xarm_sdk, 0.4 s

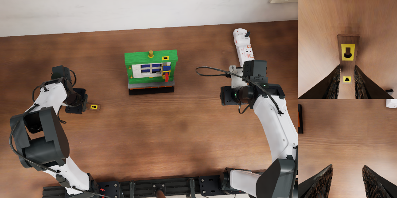R 316 -287 142, 35 1 -94, 1 -100 -1, 53. L 352 298 30, 10 -11 -99, 98 -16 12, 24. Camera 27 34 909, 36 -2 -93, -6 -100 -1
right.set_servo_cartesian([316.0, -286.9, 142.3, -179.6, -20.5, 0.7])
right.set_gripper_position(496)
left.set_servo_cartesian([351.7, 298.1, 30.3, 173.2, 5.4, 80.1])
left.set_gripper_position(223)

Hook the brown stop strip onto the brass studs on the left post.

right.set_servo_cartesian([316.0, -286.7, 142.0, -179.6, -20.5, 0.8])
right.set_gripper_position(503)
left.set_servo_cartesian([355.8, 270.2, 65.7, 166.6, -8.7, 64.1])
left.set_gripper_position(117)
